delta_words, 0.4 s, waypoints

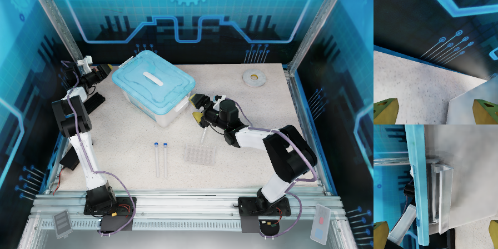R 26 787 541, -76 22 61, 19 97 -12, 89. L -396 844 804, 59 23 78, 62 -74 -25, 65. Camera 953, 0 87 50, 100 0 0

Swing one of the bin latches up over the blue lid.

R left 48 up 5 away 33 tipaway 4 cw 1 tipleft 6 open 1 L right 18 down 10 away 4 tipaway 19 cw 14 tipleft 5 open 1
